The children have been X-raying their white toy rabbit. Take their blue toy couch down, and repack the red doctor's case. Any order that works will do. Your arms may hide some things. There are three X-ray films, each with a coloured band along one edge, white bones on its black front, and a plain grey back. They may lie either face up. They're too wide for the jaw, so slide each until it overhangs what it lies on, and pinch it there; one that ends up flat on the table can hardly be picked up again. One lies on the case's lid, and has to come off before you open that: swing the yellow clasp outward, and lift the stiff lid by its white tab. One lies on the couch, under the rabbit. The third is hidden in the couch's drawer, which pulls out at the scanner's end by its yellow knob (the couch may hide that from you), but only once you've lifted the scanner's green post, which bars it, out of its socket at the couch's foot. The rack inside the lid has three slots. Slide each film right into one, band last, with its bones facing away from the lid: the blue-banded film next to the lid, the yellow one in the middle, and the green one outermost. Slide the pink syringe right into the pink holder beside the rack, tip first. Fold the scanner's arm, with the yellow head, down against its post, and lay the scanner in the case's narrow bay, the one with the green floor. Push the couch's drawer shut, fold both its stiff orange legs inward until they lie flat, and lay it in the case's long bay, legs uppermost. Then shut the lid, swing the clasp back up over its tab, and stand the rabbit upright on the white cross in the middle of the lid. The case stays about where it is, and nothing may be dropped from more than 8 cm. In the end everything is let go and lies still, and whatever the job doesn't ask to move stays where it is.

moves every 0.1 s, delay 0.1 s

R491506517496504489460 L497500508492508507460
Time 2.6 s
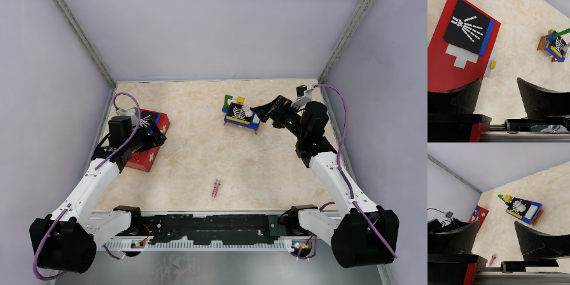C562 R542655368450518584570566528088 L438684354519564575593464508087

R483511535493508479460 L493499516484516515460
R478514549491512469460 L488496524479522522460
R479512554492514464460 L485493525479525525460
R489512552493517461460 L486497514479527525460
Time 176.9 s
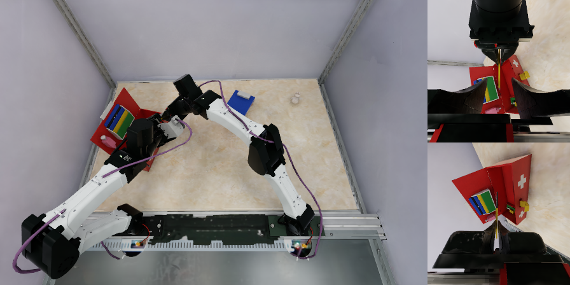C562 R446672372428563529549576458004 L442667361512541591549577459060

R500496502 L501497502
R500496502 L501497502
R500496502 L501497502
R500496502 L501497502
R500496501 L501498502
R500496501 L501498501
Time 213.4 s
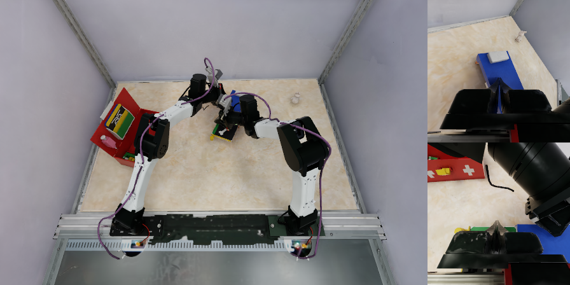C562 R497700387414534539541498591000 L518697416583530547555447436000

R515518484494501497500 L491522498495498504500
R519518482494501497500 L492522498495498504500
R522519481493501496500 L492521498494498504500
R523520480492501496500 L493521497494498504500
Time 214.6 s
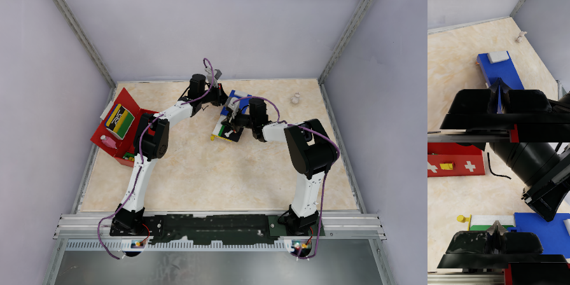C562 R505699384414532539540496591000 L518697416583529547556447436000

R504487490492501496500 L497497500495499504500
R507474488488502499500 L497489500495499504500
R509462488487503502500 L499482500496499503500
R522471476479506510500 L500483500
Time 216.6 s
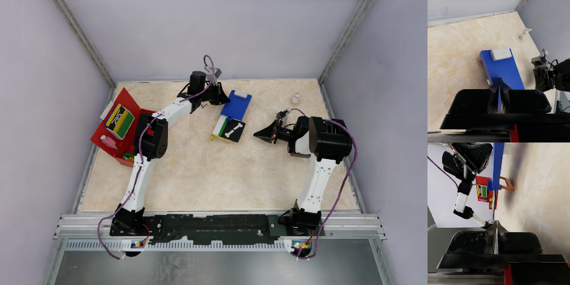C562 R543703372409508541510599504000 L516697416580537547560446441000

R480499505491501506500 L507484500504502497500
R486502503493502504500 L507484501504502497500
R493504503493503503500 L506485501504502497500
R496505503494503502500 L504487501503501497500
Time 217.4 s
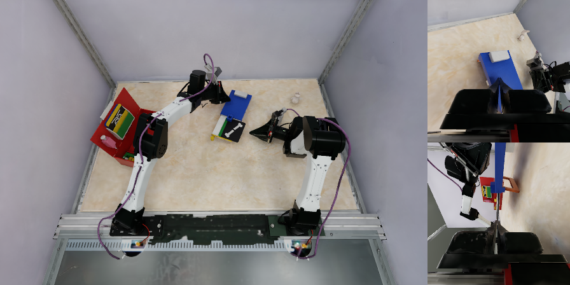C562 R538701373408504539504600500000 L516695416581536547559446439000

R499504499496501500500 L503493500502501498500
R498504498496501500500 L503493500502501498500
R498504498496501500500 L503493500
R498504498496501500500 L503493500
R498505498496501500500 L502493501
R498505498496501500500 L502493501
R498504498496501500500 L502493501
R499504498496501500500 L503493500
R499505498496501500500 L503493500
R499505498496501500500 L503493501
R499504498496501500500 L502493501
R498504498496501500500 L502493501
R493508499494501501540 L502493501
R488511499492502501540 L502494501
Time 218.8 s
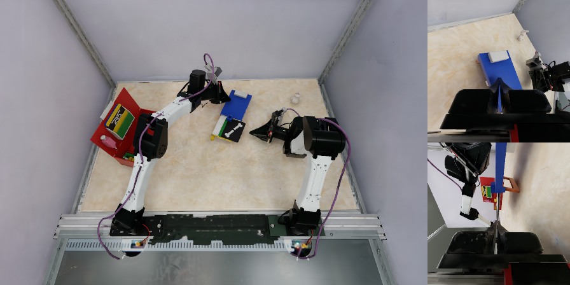C562 R538701373408504539504600500004 L516695416581535546558446439000

R486509501493501501540 L502493501
R483508503494501501510 L502494501
R482507504494501501506 L502494501
R482507506495501500500 L502494501
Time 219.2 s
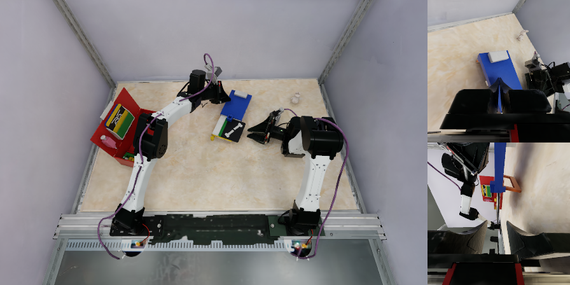C562 R535701373408504538504600499047 L516695416581535546558446439000

R480505506496501500500 L502494501
R477505506498502500500 L502494501
R475507506497502501500 L502494502
R474508505496503501500 L501494501
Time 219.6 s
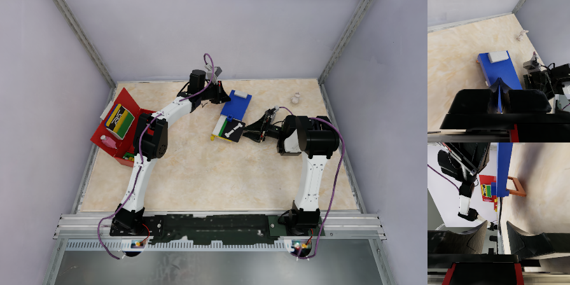C562 R530701374407504536504600501047 L516694416582535546558446439000

R481508505496503501500 L501495501
R489506505496503501500 L501496501
R497503504496503500500 L501496501
R501503503496502500500 L501496501
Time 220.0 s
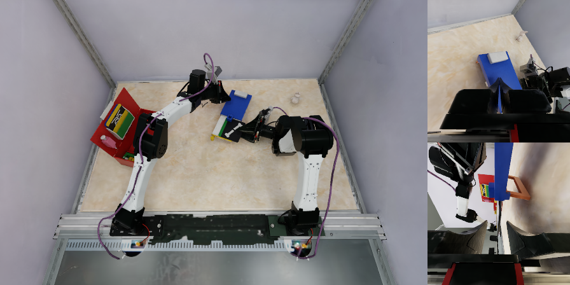C562 R524701375407504536504600501047 L517694416582534546557446438000

R501504501496502500500 L501496501
R501504501496502500500 L501496501
R500504501496502500500 L501496501
R500504501496502500500 L501497501
R500504501496502500500 L501497501
R500504501496502500500 L501497500
R500503501496501500500 L500498500
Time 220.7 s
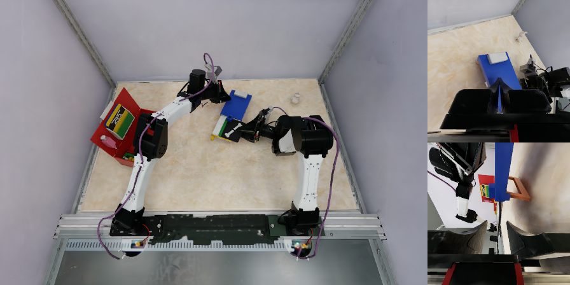C562 R524702375407504536504600500047 L517694416582534546557446438000

R500503500497501500500
R500502500
hold
hold
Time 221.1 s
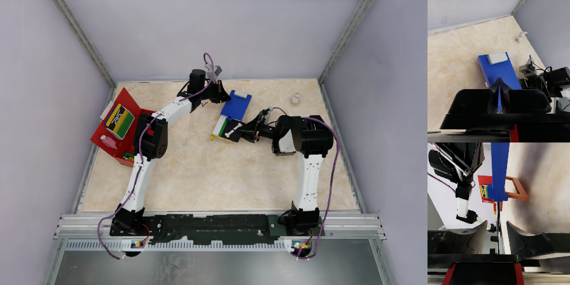C562 R524702375407504537504600499047 L517693416582534546557447438000

hold
R500502500498501500460 L500519497497499501500
R500502500497501501460 L499538494494499502500
R500502499497501501465 L498543494494499502500
R500502499498501501493 L497548493494499503500
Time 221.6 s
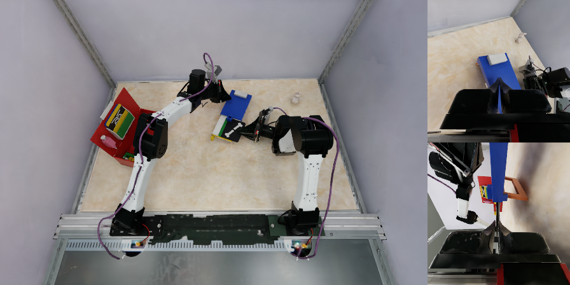C562 R524702375407505537504600498005 L517694417582533547557447437000

R500502499 L497547493494500503500
R500502499 L497546494495500503500
R507502493498500500500 L497543494494500503500
R514501486 L497543494494500503500
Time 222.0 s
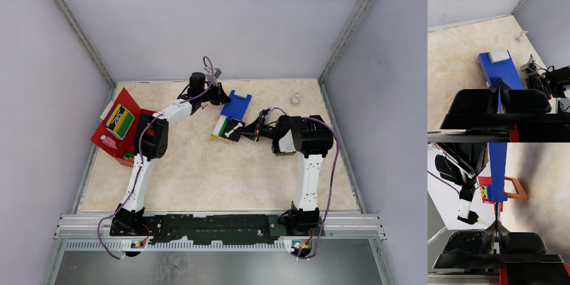C562 R524702375407504537504600497004 L517696416582532547557446437000

R518501484 L497542494493500503500
R521501483499499499497 L497542494493500503500
R521501484 L496542493492500504500
R519501484 L496543493492500504500
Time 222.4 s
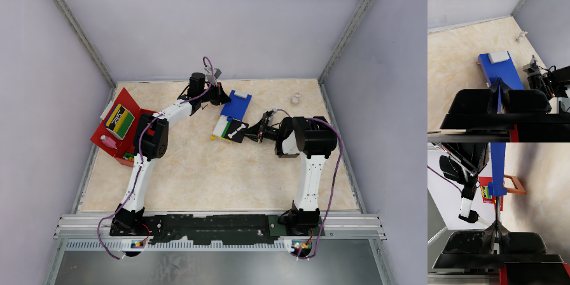C562 R529702373408505539504600497004 L517696416582531547556447437000

R518501484 L496544493492500504500
R517502484498497500497 L496543493492500504500
R512501486498497500497 L496543493492500504500
R507501488498497500497 L496544493492500504500
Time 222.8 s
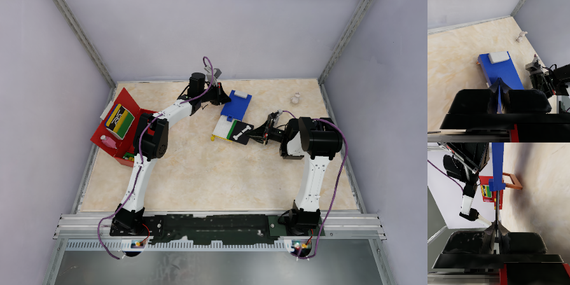C562 R534702371408505539504600497004 L517696416583531547556447437000

R502501494 L497522495494499503500
R499501499500498500497 L499501498496499502500
L499495498496499502500
L499488498496500502500
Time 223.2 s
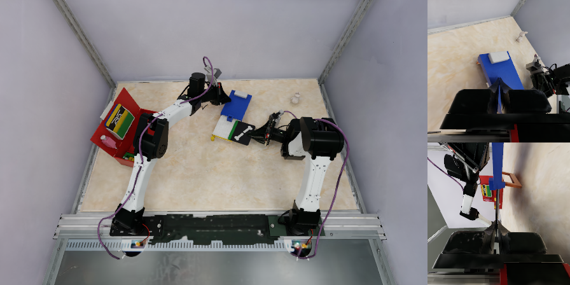C562 R535702371408505539504600497004 L517696416582531547556447437000

L499490498496500502500
L499495497496500502500
L499501497497500502500
L499505497498500502500
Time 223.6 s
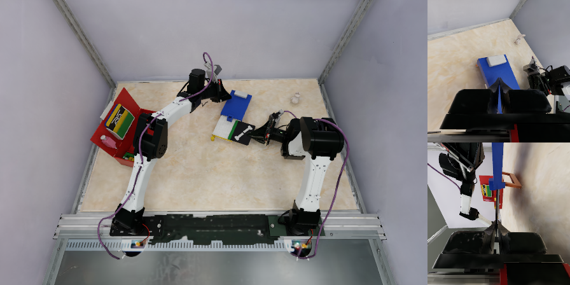C562 R535702371408505538504600497004 L517692417583531547556447437000

L499505498
L499505498
L499505498
L499505498
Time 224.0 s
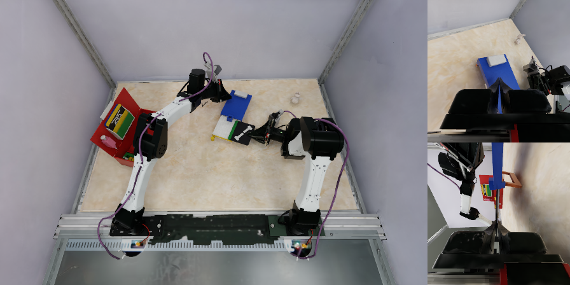C562 R535702371407505538504600497004 L517692417582531547556446437000

L499505498
L499505498
L499505498
L499503498
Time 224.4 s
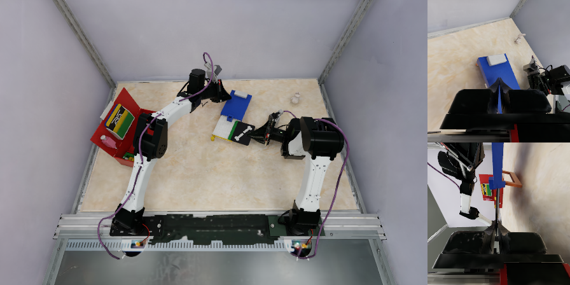C562 R535702370407505537504600497004 L517692417582532547557446438000

L499502499
hold
hold
R511494492499500500497 L490497495498500502540
R522487484498500500497 L480492491497500503540
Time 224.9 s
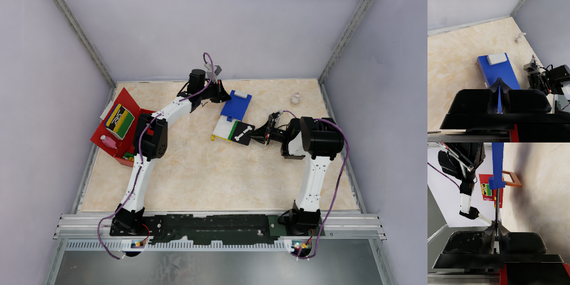C562 R535702370407505537504600497004 L517693416582533546557446438003

R525473483498501500497 L466482486491500501540
R523459483498502501497 L456474481485500499522
R494449497500506504497 L442474480477500495518
R467449509501511507497 L434480476470500492510
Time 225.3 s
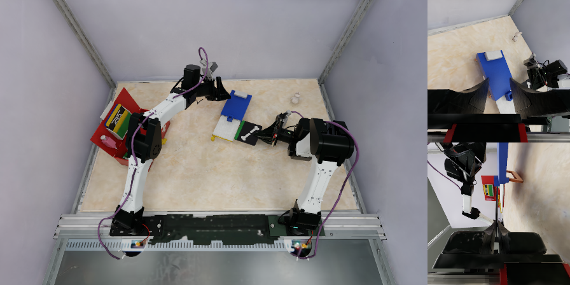C562 R542696368408505540503600496004 L510684413582535544556443440054

R447459517498515510497 L433490470463501489500
R438463523497519513497 L435496465458502487500
R442455532500523515497 L439497461456503484500
R448447541503527516497 L441493459456503482500
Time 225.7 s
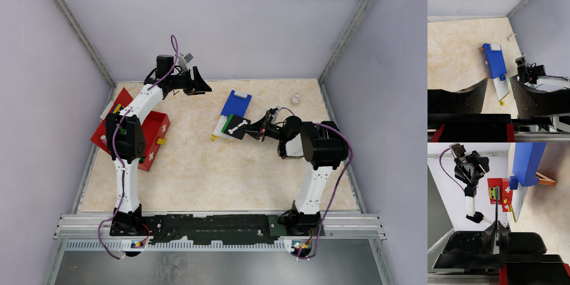C562 R525687370411501545498600493004 L488673409585537538551425457059

R451452545502529516497 L443486459457503479500
R452457547501529516497 L443480459459502476500
R457466542498527514497 L465483465466502478500
R463476539495526513497 L487489470472502480500
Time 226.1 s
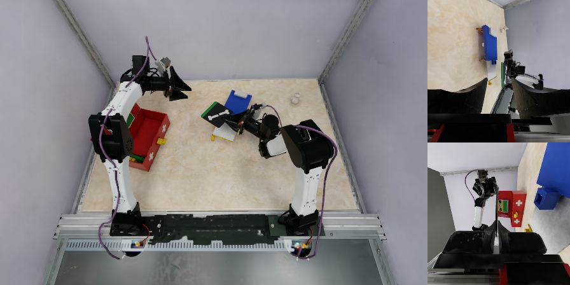C562 R505678379420492560487599495004 L469668402590532529537408486059

R476483533494523510497 L503496477480503486500
R485485528495520509497 L510501484487504490500
R497487521497515507497 L507501492493503494500
R504489516499511506497 L505503494495503495500
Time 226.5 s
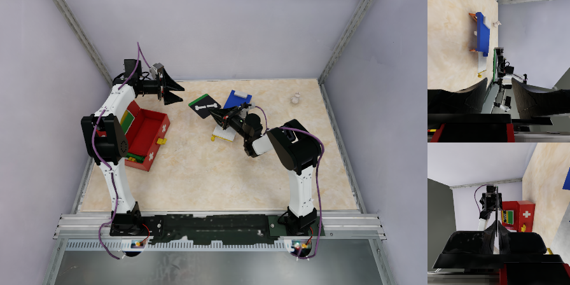C562 R494675385431490572480598494004 L466665397593526525527404501059

R506490511500507505497 L505501496496502497500
R505489507500505504497 L506499497498502497500
R505485504502503504497 L505499497498502498500
R505480503504502504497 L505500498498502498500
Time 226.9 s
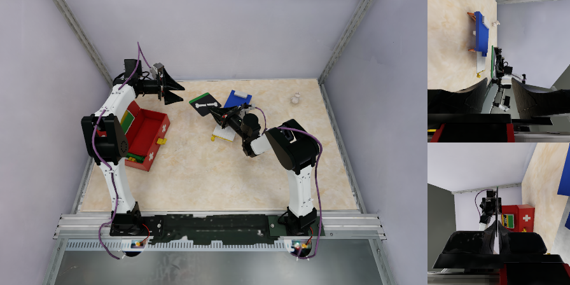C562 R494676387434491575479598493004 L467664397594525524526403502059

R505479502504502504497 L504500497498502498500
R505480502504502504497 L504500498498502498500
R504480502504502504497 L504500497498502498500
R504480502504502504497 L504500497498502498500
R504480502504502504497 L504500497498502498500
R503480502504502504497 L504500498498502498500
R503480501504502504497 L504500498498502498500
R503480501504502504497 L503500498498502498500
R504480502504502504497 L503500498498502498500
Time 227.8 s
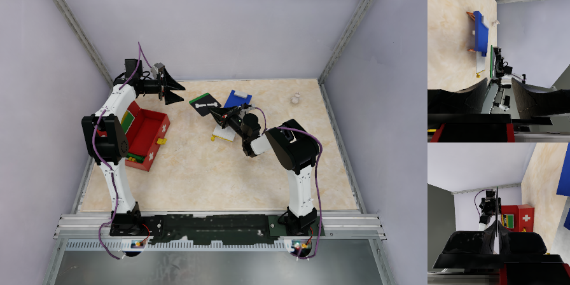C562 R494676387434492575479598493004 L467664397594525524526403502059

R504480502504503504497 L502500498498502498500
R504480502504503504497 L502500498498502498500
R504480502504502504497 L502500498498502498500
R505480502504502504497 L502501498497502498500
R505480502504502504497 L502501498497502498500
R503480501504502504497 L502502498497502498500
R503480501504502504497 L502504498497501498500
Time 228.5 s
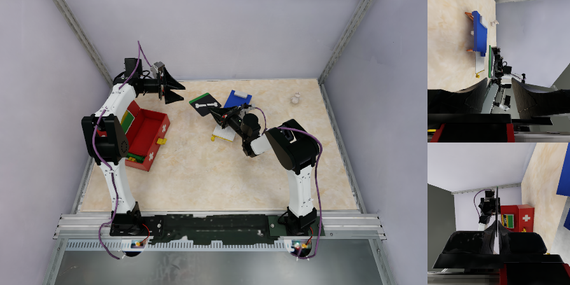C562 R494676387434492575479598493004 L467663397594525524525403501059

R504480502504502504497 L502506498497501498500
R504480502504503504497 L502506498497501499500
R500500500500500500497 L500500500500500500500
hold
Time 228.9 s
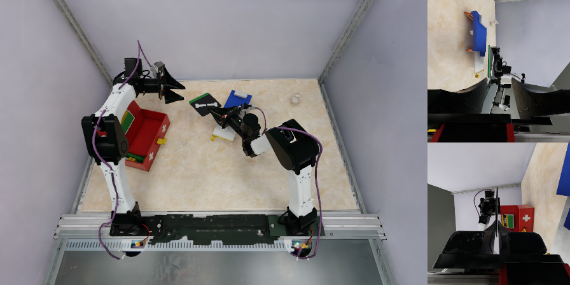C562 R494676387434492575479598493004 L467663397594524524525403501059

hold
R502497501
R502493501
R502492501
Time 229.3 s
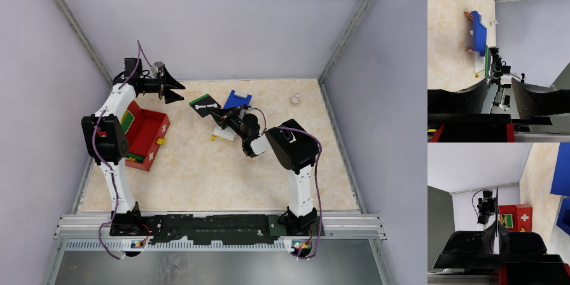C562 R494678387434494575480598491004 L467663397594524524525403501059

R501493500
R501492500
R501492500
R502492501
R502493501
R501493500
R501492500
R501492500
R502492501
R501493501
R501493501
R501492500
R502492501
R502492501
R502492501
R501492500
R501494500
R500498500501500500497
R501500500500500500497
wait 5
R503488502503503503497
R506477504506505505497
R507471504507506507497
R509465504509506508497
R506470502507504506497
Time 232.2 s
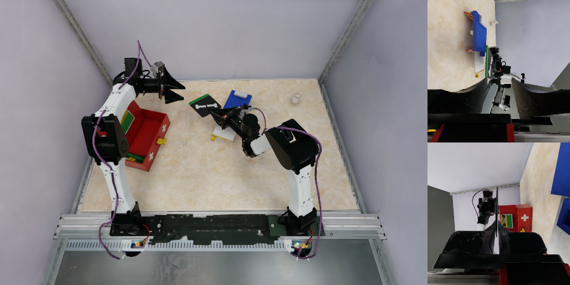C562 R494678388434493575480598492004 L467663397594524524525403501059

R503477500504501505497
R502479499503500504497
R502479499503501504497
R502479500503501504497
R502479500503501504497
R503479500503501504497
R502479500503501504497
R502479500503501504497
R502479500503501504497
R502479500503501504497
R502479500503501504497
R502480500503501504497
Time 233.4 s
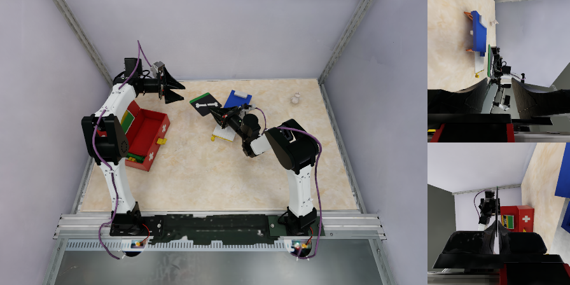C562 R495676388435491576479598493004 L467663397594524524525403501059

R502481500503501503497
R502486500503501503497
R501491501
R501494501
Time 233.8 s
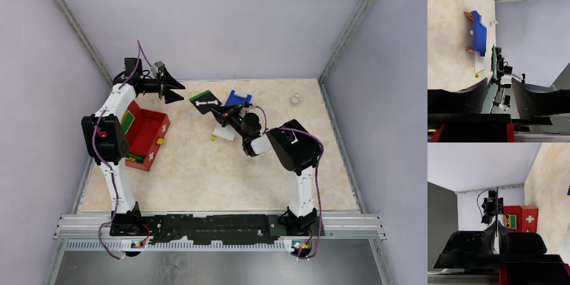C562 R495673388435489575477597495004 L467663397594524524525403501059

R501494501
R502494501
R502494501
R502494501
R502494501
R502494501
R502494501
R501495501
R501496501
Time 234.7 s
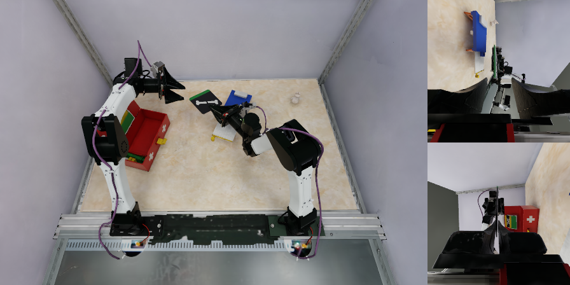C562 R495672388436488576476597495004 L467663397594524524525403501059

R500498501
R500498501
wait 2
L510507500
L520514500
L527517500
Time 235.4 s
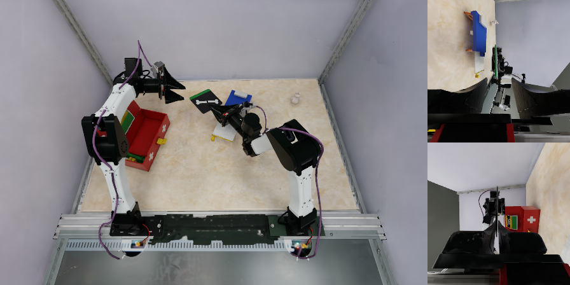C562 R495672388436487576476597496004 L468663397594524523525403500059

L528517501499498501500
L525511504500497501500
L521507507501495501500
L513503508501495501500
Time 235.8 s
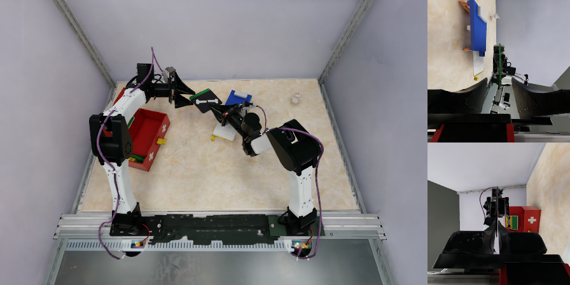C562 R495671388436486576475597496004 L478668394595524520524403502059

L506501508501495501500
L500500507501495501500
L498501507501496501500
L494501504499496500500
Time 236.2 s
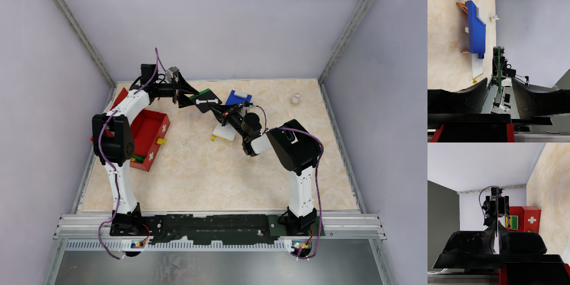C562 R495671388436486576475597496004 L481668395595524521524403501059

L491502502497497500500
L491502502497497500500
L493501502497497500500
L494501502497498500500
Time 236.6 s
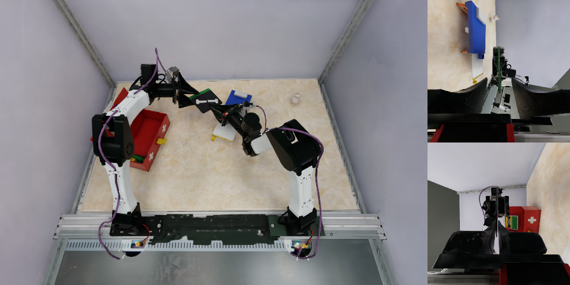C562 R495671388436486576475597497004 L481668395595524521524403501059

L494501502497498500500
L494501502497498500500
L494501502497498500500
L494501502498497500500
L494501502498498500500
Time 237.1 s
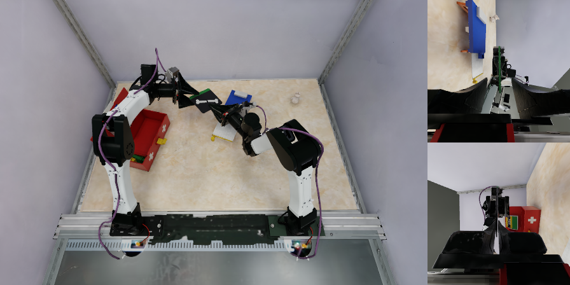C562 R495671388436486576475597497004 L481669395595524521524403502059

L494501502
L494501502
L494501502
L494501503
L495501502
L497501501
hold
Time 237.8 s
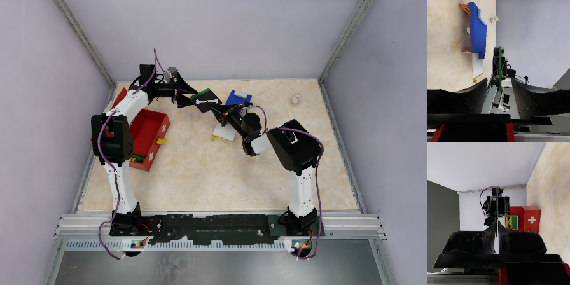C562 R495671388436486576475597497004 L479669395595524522524403503059

hold
hold
L499501500499499500460
L499501500499499500460
L499501500499499500460
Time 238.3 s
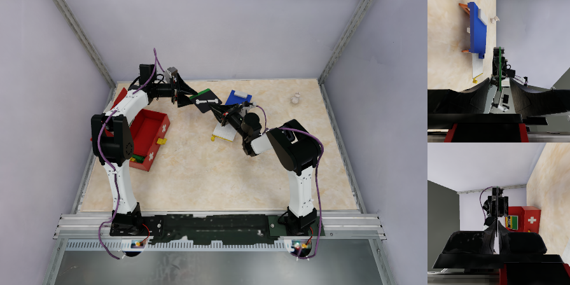C562 R495671388436486576475597497004 L479669395595524522524403504021

L499500500500499500479
L499500500501499500484
hold
hold
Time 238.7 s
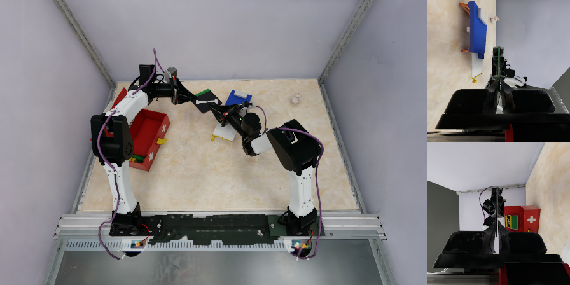C562 R495672388436487576476597496004 L479668395595524522524403504004

hold
hold
hold
hold
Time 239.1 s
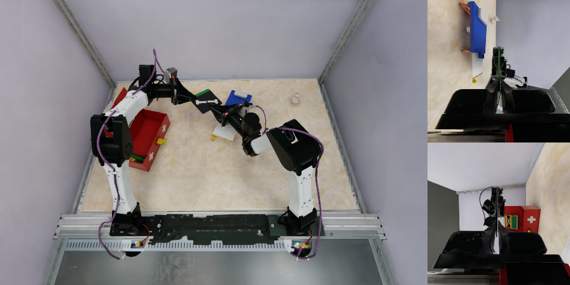C562 R495672388436487575476597496004 L479668395595524522524403504004

hold
hold
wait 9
R501499500500500500535 L500504503499500501497
R502498500500501500535 L500507505
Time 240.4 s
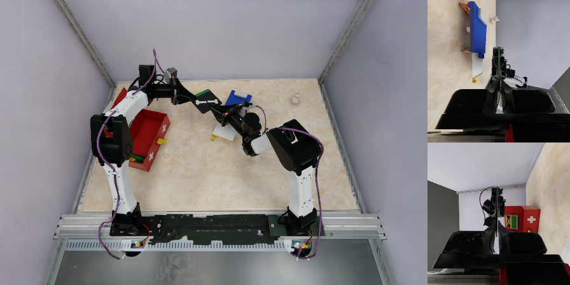C562 R495672388436487576476597496006 L479668395594524522524403504004

R501499499500500500529 L500506504
R498503497 L501505503
R514513485498497497500 L501505503
R532521473497497497500 L501505502
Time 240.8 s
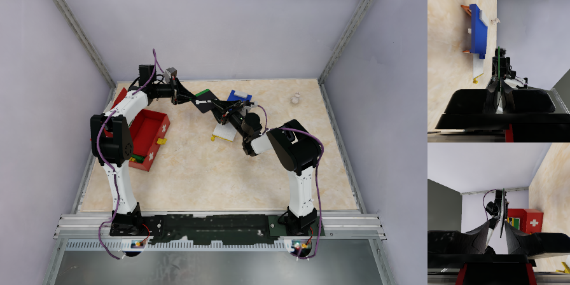C562 R496669389439483578473596500038 L479669396594525523525403504004

R542526462495498492500 L501504502
R543526457493498488500 L501504502
R521522459489499477500 L501504502
R501523460484499467500 L501504502
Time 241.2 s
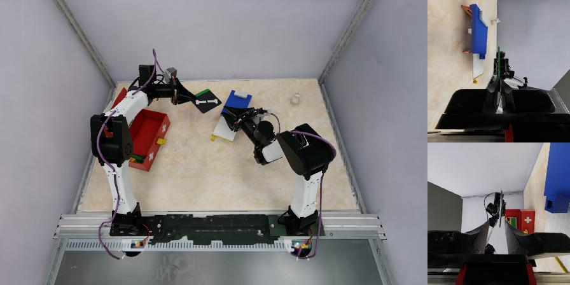C562 R511672381444488582477597499038 L479669396594525524525403504004

R490524469480501459500 L478498493507497507497
R486534473475503454500 L456491484515492514497
R489557477470505449500 L437484478522488521497
R494572478467507445500 L428472473527487525497
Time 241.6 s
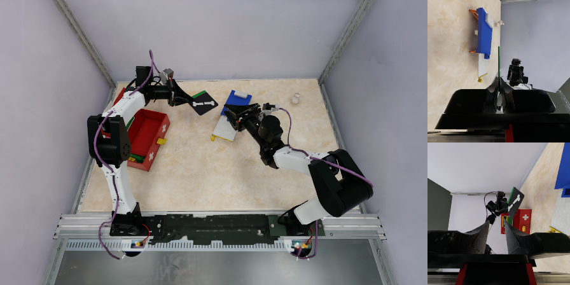C562 R510658374447500585499600499038 L472671394591530529531405501004

R500582472466506441500 L430466473530491529497
R505584467468505439500 L434475472527493532497
R510588464470502438500 L435483473523495534497
R515592463472500437500 L433486474519495536497
